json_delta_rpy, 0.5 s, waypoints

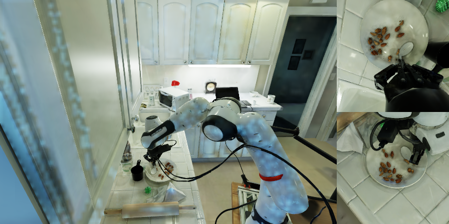R 626 -212 32, 0 0 -100, 71 71 0, 7. Camera 286 568 792, 27 -87 -41, -96 -29 0

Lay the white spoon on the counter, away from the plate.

{"arm": {"position": {"x": 16.3, "y": 71.4, "z": 68.0}, "rotation": {"roll": -0.2, "pitch": 0.0, "yaw": 4.6}, "grip": 0.00}}
